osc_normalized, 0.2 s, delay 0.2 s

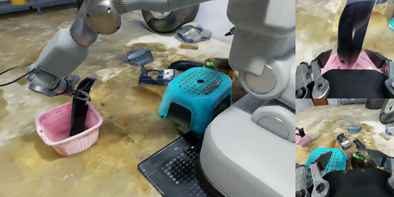R 300 -315 389, 78 25 -57, 29 -96 -2, 101. L 572 431 169, 36 -53 -77, -86 -51 -5, 101. Camera -265 746 778, 61 -54 -59, -66 -75 0

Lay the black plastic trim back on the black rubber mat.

[0.000, 0.000, 0.000, 0.000, 0.000, 0.000, -1.00, 0.001, -0.005, -0.010, 0.000, 0.000, 0.000, -1.00]
